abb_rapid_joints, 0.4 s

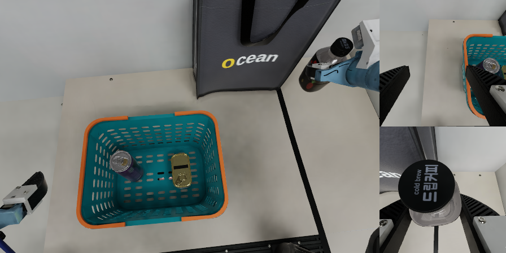R joints -27 91 -85 26 51 -37, 435 -411 239, 70 1 -72, 2 -100 0, 66. L joints 7 45 -61 -7 68 9, 220 293 275, 69 0 -72, 0 -100 0, 95. Camera 120 -39 699, 38 -3 -92, -11 -99 -1
T_ROB_R: MoveAbsJ [-27.3,91.4,-85.0,25.6,50.5,-37.5], vmax, fine, tool0;
T_ROB_R: g_MoveTo 66.2;
T_ROB_L: MoveAbsJ [7.3,45.1,-61.3,-6.7,68.3,8.9], vmax, fine, tool0;
T_ROB_L: g_MoveTo 94.5;

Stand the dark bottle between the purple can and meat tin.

T_ROB_R: MoveAbsJ [-15.7,79.7,-83.0,26.8,62.5,-38.2], vmax, fine, tool0;
T_ROB_R: g_MoveTo 25.8;
T_ROB_L: g_MoveTo 95.1;
